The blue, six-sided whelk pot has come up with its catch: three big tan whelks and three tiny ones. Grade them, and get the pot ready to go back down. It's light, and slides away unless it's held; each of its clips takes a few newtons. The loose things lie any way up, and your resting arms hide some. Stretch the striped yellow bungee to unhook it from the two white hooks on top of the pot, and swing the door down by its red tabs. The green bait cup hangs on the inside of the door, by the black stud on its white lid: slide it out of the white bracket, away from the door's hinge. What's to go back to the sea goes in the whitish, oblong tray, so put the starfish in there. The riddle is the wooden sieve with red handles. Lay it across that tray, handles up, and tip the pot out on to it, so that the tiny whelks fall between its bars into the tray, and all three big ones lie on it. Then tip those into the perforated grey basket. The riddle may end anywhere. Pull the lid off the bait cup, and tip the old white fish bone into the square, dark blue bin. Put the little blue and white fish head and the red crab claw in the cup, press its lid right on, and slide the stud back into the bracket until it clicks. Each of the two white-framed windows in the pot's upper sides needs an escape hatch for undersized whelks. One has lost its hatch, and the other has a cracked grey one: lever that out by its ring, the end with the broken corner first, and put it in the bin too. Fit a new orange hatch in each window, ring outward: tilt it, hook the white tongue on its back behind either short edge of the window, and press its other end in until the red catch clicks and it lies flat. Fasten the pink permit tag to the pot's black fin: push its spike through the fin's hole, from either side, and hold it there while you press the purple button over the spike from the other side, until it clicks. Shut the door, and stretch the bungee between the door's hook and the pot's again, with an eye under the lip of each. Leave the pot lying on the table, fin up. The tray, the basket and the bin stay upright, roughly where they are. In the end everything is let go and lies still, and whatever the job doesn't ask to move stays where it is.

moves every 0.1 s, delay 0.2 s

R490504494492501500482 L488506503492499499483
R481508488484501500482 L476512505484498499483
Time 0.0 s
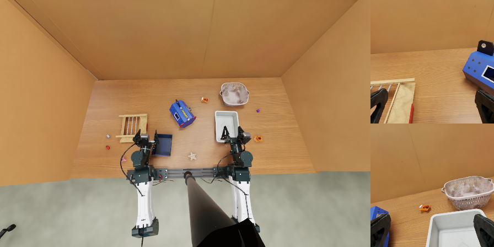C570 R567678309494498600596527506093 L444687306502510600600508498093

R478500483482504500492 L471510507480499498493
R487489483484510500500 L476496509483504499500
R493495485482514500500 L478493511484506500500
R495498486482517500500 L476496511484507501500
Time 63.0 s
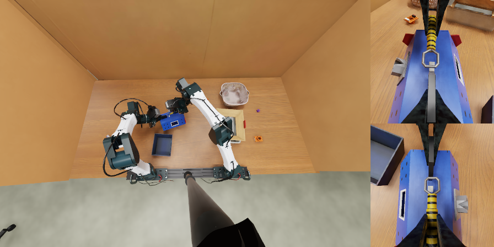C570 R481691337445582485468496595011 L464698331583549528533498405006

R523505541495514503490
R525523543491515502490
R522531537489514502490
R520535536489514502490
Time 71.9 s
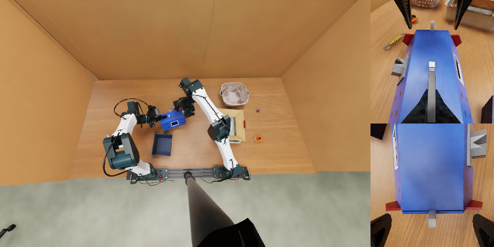C570 R496703342472595487469505595092 L464698331583548528533498405006

R488486497503498505500
R488484496502498506500
R489484495501498506500
R488484495501498507500
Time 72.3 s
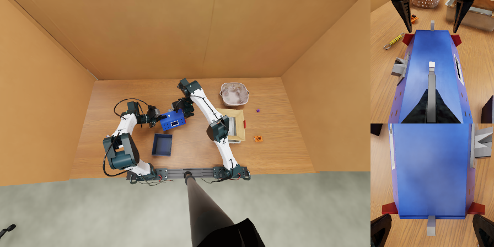C570 R496704342474596487469504595092 L464698331583548528533498405006

R487484497502498507500
R489484495501498506500
R491485496501499506500
R494486498501499505500
R497488499501500504500
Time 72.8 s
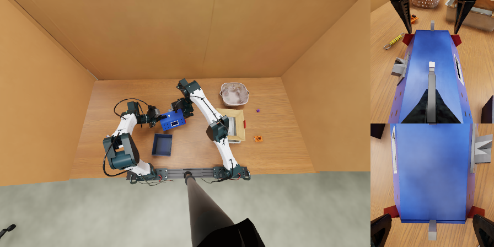C570 R494703341472595486467504594092 L464698331583548528533498405006

R499489500502500503500
R500490501
R501494500
R502501500
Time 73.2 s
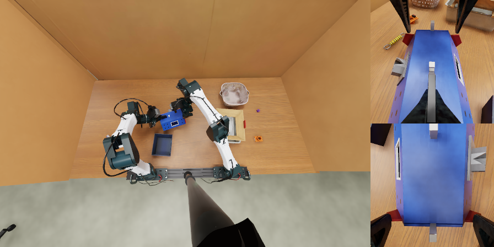C570 R493700341468594488467501594092 L464698331583548528533498405006

R502506500
R502506500
R502506500
R502506500
R502505500
R502504500
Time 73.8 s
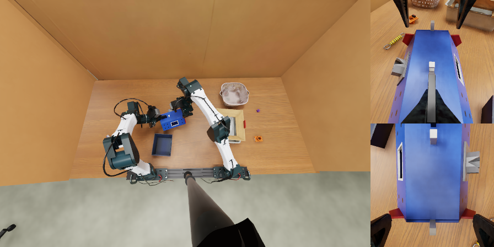C570 R493699341468594488467501594092 L464698331583548528533498405006

R501503501
R501502501
R501501501
hold
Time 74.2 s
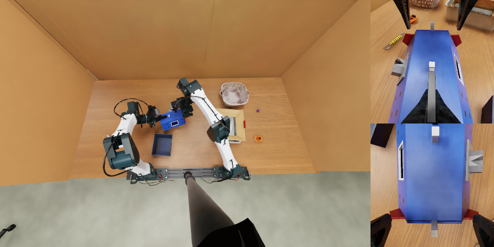C570 R493699341468594487467502594092 L464698331583548528533498405006

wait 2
R500505501
R499509501
R497513500
R496513498
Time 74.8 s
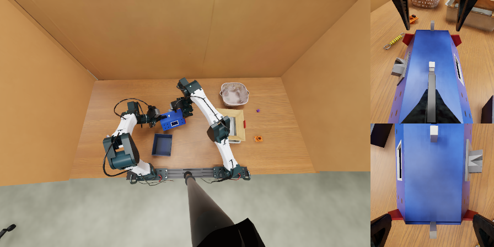C570 R493702341468594487467502594092 L464698331583548528533498405006

R496512497
R495511496
R496505496
R497503497
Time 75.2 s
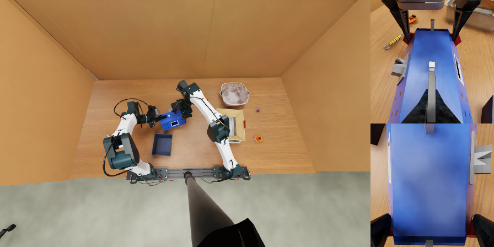C570 R492706341468594487467502594092 L464698331583548528532498405006

R503503500
R508502502
R513501504
R516501505
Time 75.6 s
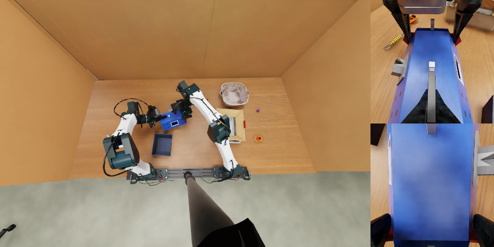C570 R492707341468594487467502594092 L464698331583548528532499405006

R521503507
R525505508
R530509510
R534512512501501497500
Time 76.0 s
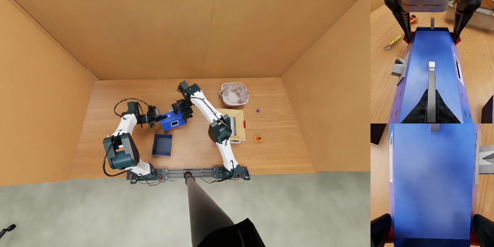C570 R493707341465593486465501594092 L465698331583548527532499405006

R536516513500501497500
R534516512
R530515511501499502500
R528517510500499505500
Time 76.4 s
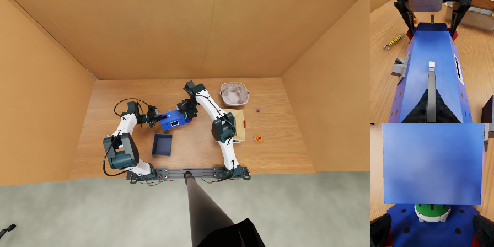C570 R504713345467593485467503594092 L465698331583548527532498405006

R525517509498499509500
R520516508497499513500
R515519506496499514500
R511525502495499515500
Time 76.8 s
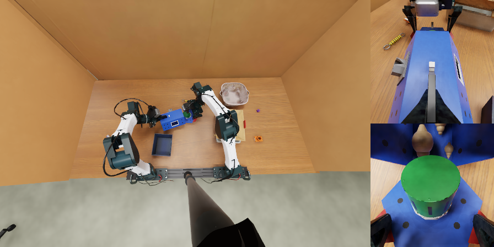C570 R511719348461591485468502595092 L465698331583548527532498405006

R506527499495499513500
R503530496493499511500
R501523495494499507500
R500516496495499505500
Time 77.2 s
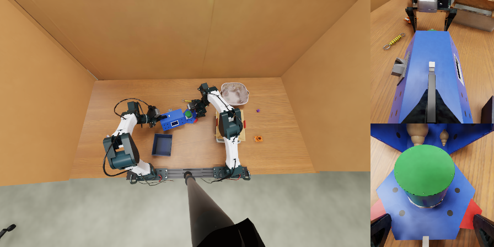C570 R515724349449584483467499594092 L465698331583548527532498405006

R502501498496499503500
R506490500496500502500
R508480504498500502500
R508474509
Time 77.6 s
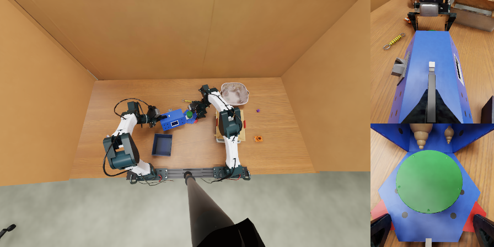C570 R516723348449583479466502594092 L465698331583548527532498405006

R505481509501501503500
R501489508502501503500
R499493506
R499494504
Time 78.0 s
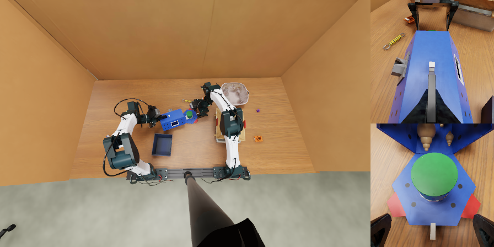C570 R518719349448583480466502594092 L465698331583548527532498405006

R499494504
R499494504
R499494504
R499495504
R500497502
hold
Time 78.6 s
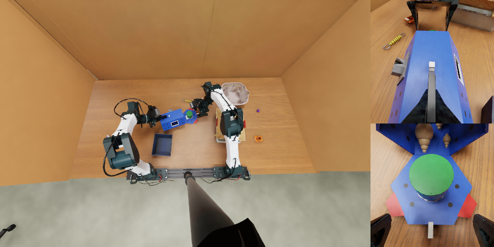C570 R517718350446582481467500594092 L465698331583548527532498405006

hold
hold
R499486498496499506477
R497472496493499513477
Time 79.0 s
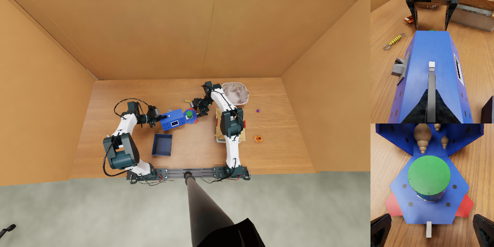C570 R517718350446582481467500594092 L465698331583548527532498405006

R495471500493499520489
R494482500492499523500
R493499499492500524500
R492509500492501524500
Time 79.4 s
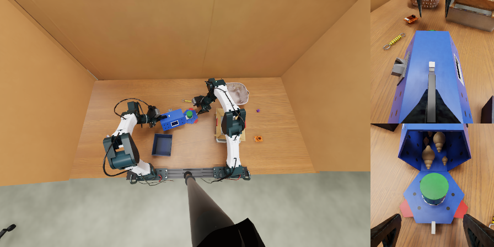C570 R518706349433569474466502594070 L465698331583548527532498405006

R491516498494501518500
R491521496495500512500
R492522495495499507500
R493523494495499504500
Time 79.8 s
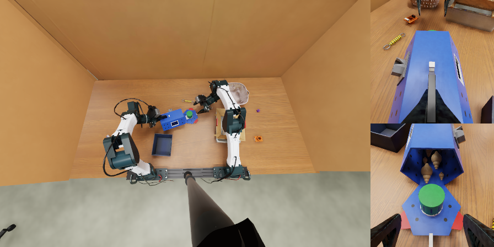C570 R516706349422556473467499594070 L465698331583548527532498405006

R494525494495500502500
R494524493495500501500
R495523492494500501500
R495522492494500501500
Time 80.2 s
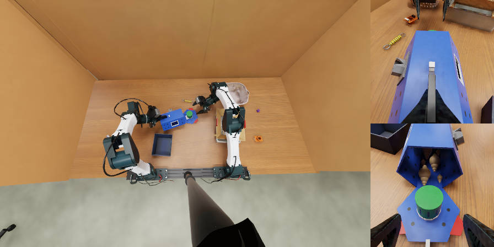C570 R515709350420553473467498594070 L465698331583548527532498405006

R496521492494500500500
R496519492494500500500
R497518493494500499500
R497517493494500499500
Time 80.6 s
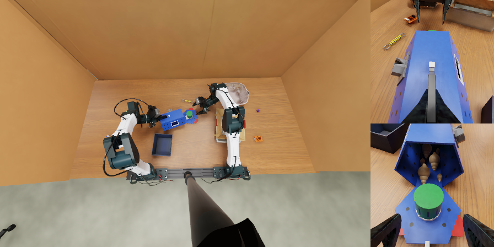C570 R515710350419553474468497595070 L465698331583548527532498405006

R497517493494500499500
R497517493494500499500
R498515493494500499500
R498509495496499499500
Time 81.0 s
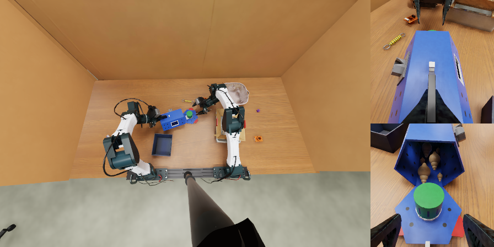C570 R515713349419552472468500595070 L465698331583548527532498405006

R497504497
R497500499
R497498500
R498498500
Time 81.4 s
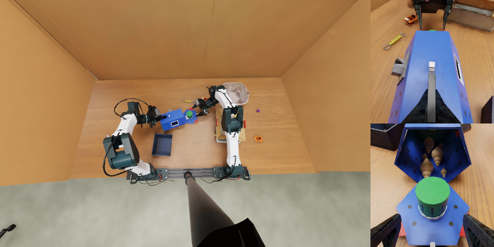C570 R515715348419552471467503595070 L465698331583548527532498405006

R500498501
R500498501
R500498502
R500498501
R500499501
hold
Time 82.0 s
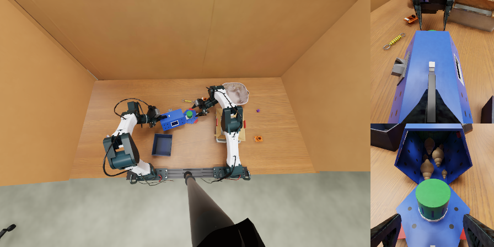C570 R514715348420552471467502594070 L465698331583548527532498405006

hold
R497501499
R494502498
R491504496
R489506494
R489506492
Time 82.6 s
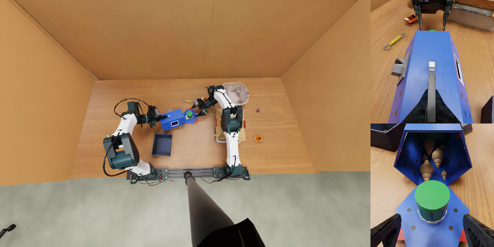C570 R513716348420552471467501594070 L465698331583548527532498405006

R489504492
R490501493
R494497494
R495494495
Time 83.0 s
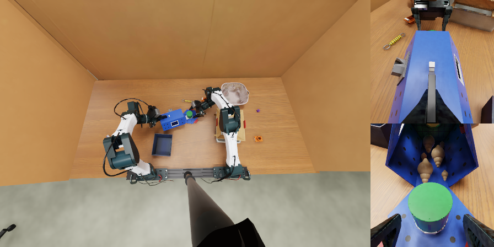C570 R509720346420553470466503594070 L465698331583548527532498405006

R494493496
R493493496
R491492495
R493490496
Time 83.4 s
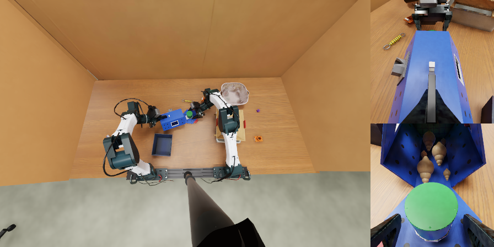C570 R508722346421553469466504594070 L465698331583548527532498405006

R496488497
R498486499502501502500
R499486499502501502500
R499485499502501502500
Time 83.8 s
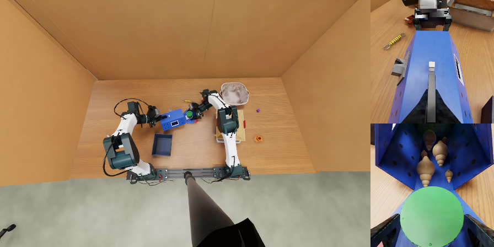C570 R506724345421553469467505594070 L465698331583548527532498405006

R499485499503501503500
R499486500503501502500
R499490500
R500497500
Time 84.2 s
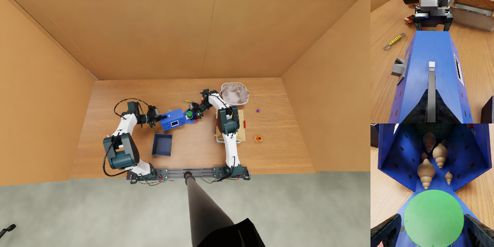C570 R506721344420552470467503594070 L465698331583548527532498405006

hold
R500503499
R500502500
hold
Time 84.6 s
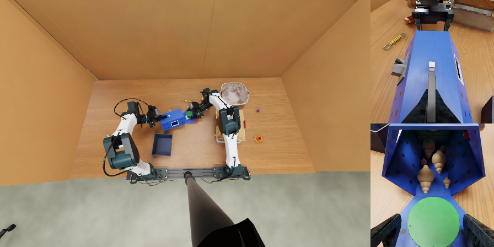C570 R506720345419552471468502595070 L465698331583548527532498405006

hold
R500501500500500500460
R500501500500500500460
R500501500500500500460
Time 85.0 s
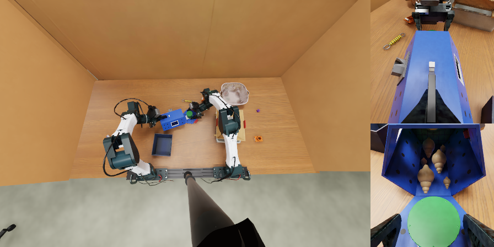C570 R506720345419552471468503595046 L465698331583548527532498405006

R500501500500500500460
R500501500500500500460
R500501500500500500460
hold
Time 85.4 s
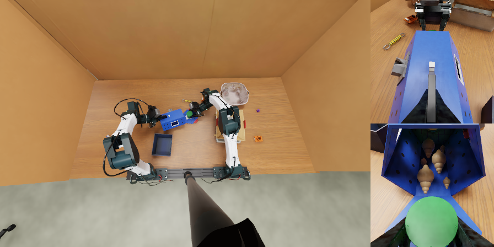C570 R506720345419552471468502595043 L465698331583548527532498405006

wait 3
R505501501500499497490
R510501503501499494490
R513501506503500492490
R517501509505500490490
R516501508505500491490
R517500508505499492490
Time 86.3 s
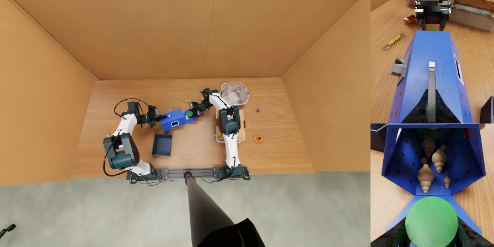C570 R506720344421553471467504594043 L465698330583548527532497405006

R519499510505499492490
R521500511505500493490
R522500513505500494490 L498500500
R524500514504501495490 L498500500
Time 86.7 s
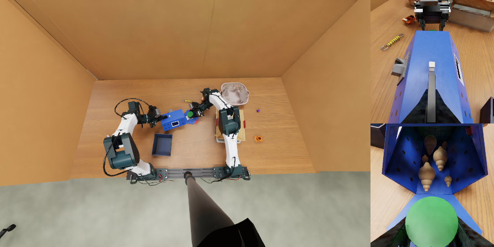C570 R507720344423556470466504594043 L465698330583548526532497405006

R526501515504501495490 L498500500
R524504515504502496490 L498501501
R523506515504502496490 L497502500
R522507514504502496490 L497503500
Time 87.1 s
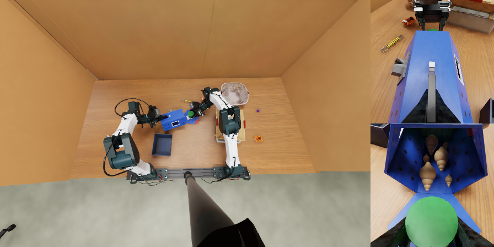C570 R508718344424557469465504594043 L466697330584547526531497405006

R522506515504502496490 L497502500
R522507514503503496490 L497502500
R522507514503503496490 L497502500
R521507514503503496490 L497503500
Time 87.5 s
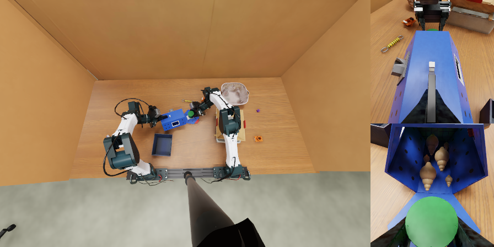C570 R508718344424557469464503593043 L466697330584547526531497405006

R520507512502503496490 L497503500
R517508510502502496490 L497503499
R506506503
R488504493499497501490 L503499499
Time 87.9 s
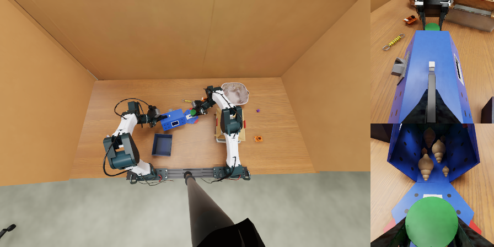C570 R517719350425561476470501595043 L464698331583549528533498406006

R482503489498496501490 L503499499
R484503490497496501490 L503499499
R489503493497498501490 L503499499
R495502496 L503499499
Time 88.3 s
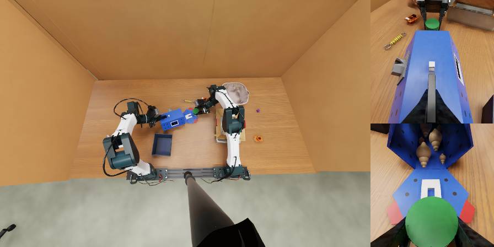C570 R515719349426562474468501595043 L464698331583549528533499405006

R498502498 L503499500
R499501498 L503499500
R499501498
R499501498
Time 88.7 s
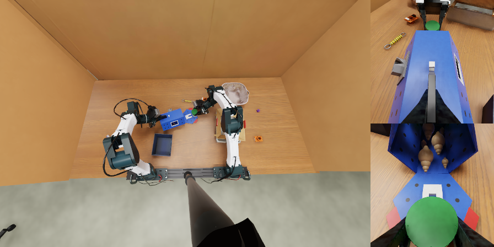C570 R515719349425561474468501595043 L464698331583549528532499405006

R500501498
hold
hold
hold
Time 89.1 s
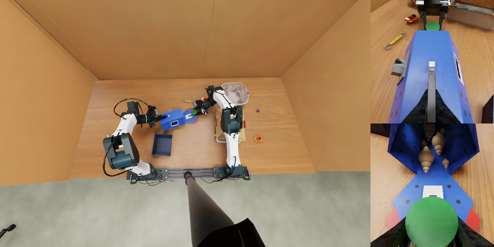C570 R514720348425560473467502594043 L464698331583549528532499405006

R502496500 L501499499500499499534
R502492500 L501499500500499499534
R502490501 L501500499500500499522
R502487503 L501500498
R502484505503500501490 L501500498
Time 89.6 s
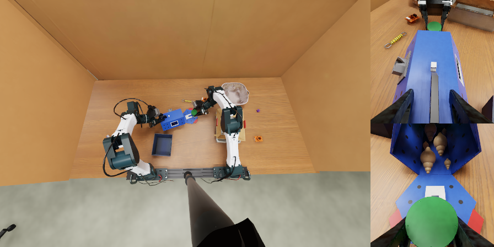C570 R515719347425560471467504594043 L464698331583549528534497406039

R502482507504500501490 L501500498
R502482509505500501490 L501500498
R502484510506500502490 L501500498
R502486510506500502490
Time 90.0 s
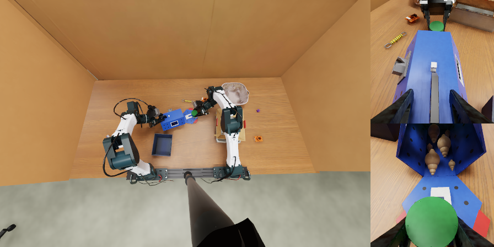C570 R515718346426560469467508594043 L464698331583549528534497406039

R502487510506500502490
R502487510506500502490
R502487510506500502490
R501490507505500501490
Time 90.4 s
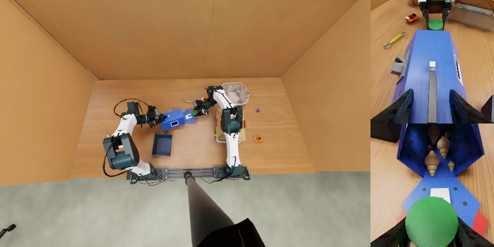C570 R515717346426560470467506594043 L464698331583549528533498406039

R501492504504500501490
R501494503
R500494503
R500494502
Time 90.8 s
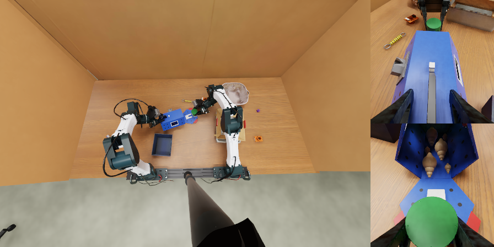C570 R515716347426560471466504594043 L464698331583548528533498406039

R501494502
R501494502
R501494501
R501495501
R501496501
hold
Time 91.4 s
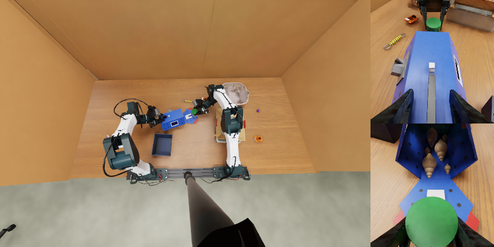C570 R515715348425560472466503594043 L464698331583548528533498406039

hold
R500502499
hold
R499502499
R500502499
R500502499
R499502499
R499502499
R500501499
R497491497492505499490 L489494497
R494481496487511498490 L479488493
R492471495482515497490 L476471498504500501500
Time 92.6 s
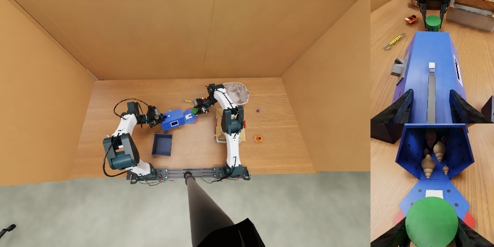C570 R515714348425560472468504595043 L464698328584548525533492406039

R490462494480517497490 L477455507510501503500
R489460494478518497490 L488445508511502504500
R488462494478518497490 L497440506512502506500
R487465493477518496490 L510454498513502511500
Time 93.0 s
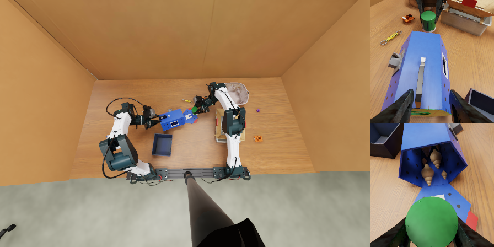C570 R514706347423559474483520597043 L459688326584548524533491406039

R486465493477517497490 L521469490513502515500
R487473493483512498490 L518486490506501513500
R487475494484511498490 L520502485501498513500
R487475494484511498490 L521512484501497515500
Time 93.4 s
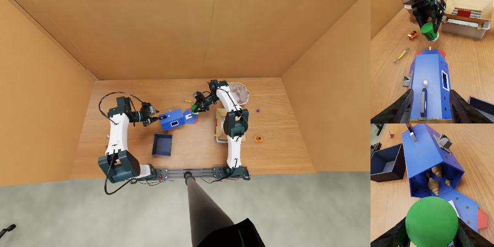C570 R513698346421557476501540592043 L465672323580552530528512405039

R487476494486510499490 L521512483500497514500
R486473494485511499490 L520507482504494513500
R486472492483512499490 L521509482507491512500
R487478493486509499490 L514510485503491509500
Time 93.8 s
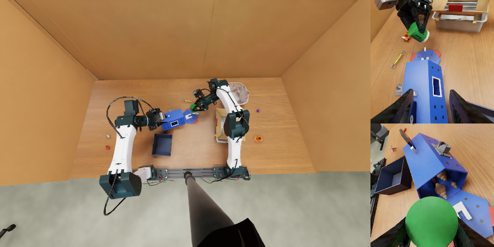C570 R511693345420555476512553584043 L474673317574558534524524406039

R487480492484510499490 L511509486506487506500
R487482490482511498490 L512510488510485504500
R487481488478513498490 L514518483510485503500
R486481487477514498490 L509523487509484502500
